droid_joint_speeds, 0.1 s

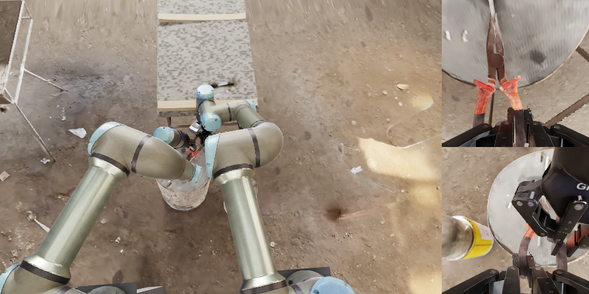R joints 98 2 43 -118 -85 47, 679 -18 482, -31 6 -95, 60 79 -15, 11. L joints 64 3 71 -189 -101 23, 691 41 462, 29 -33 -90, 77 64 1, 14. Camera 83 -8 1866, 38 -6 -92, -7 -100 4

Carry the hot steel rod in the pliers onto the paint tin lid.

[0.00, -0.05, 0.06, 0.00, 0.00, 0.00, 1.00, 0.00, -0.06, 0.06, 0.00, 0.00, 0.00, 1.00]
